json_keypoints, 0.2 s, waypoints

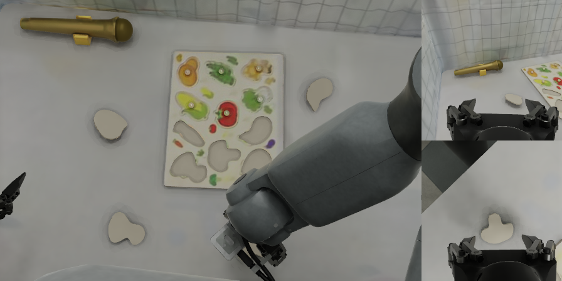R 256 -99 45, -2 -4 -100, 64 76 -4, 85. L 299 324 231, 80 -23 -56, -26 -96 3, 89. Camera 105 -37 1086, 31 4 -95, 12 -99 0
{"right": {"points": [257.7, -94.0, 165.4, 222.0, -139.2, 47.8, 289.4, -59.3, 43.2]}, "left": {"points": [202.9, 352.6, 297.9, 284.2, 271.7, 232.9, 312.9, 377.2, 229.5]}}

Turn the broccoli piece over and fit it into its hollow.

{"right": {"points": [258.9, -97.2, 153.4, 222.2, -140.4, 35.6, 289.7, -62.1, 31.3]}}
